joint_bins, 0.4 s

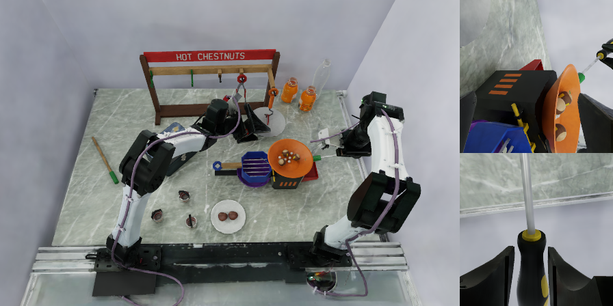R joints -18 89 83 -74 -2 -107, 295 -429 185, 16 -2 -99, 99 0 16, 26. L joints -36 125 84 20 33 -59, 402 -128 145, 32 -90 -28, -24 -36 90, 88. Camera -175 17 953, 52 -4 -85, -2 -100 3

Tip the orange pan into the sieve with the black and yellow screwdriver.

131 127 126 129 129 131 0 128 128 128 128 128 128 254
